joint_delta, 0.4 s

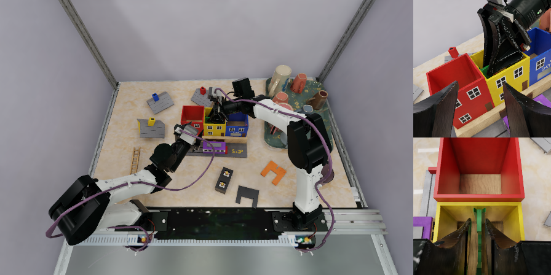R joints 27 119 90 -15 -52 -37, 408 35 129, 5 91 -40, 100 -6 -1, 16. L joints -42 72 21 55 -11 14, 313 85 201, 86 -51 8, -48 -85 -23, 52. Camera -110 21 863, 50 3 -87, 0 -100 -3

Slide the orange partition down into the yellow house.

R499458495510495502506 L481503536463471433501
